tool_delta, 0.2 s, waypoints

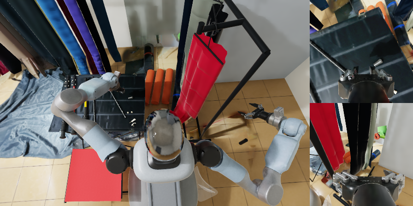R 567 1012 479, -44 60 67, 84 0 55, 104. L -291 1145 683, 4 96 26, 93 6 -36, 35. Camera 1232, -2 89 46, 100 2 0

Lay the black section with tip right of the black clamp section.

L492479496509503466501
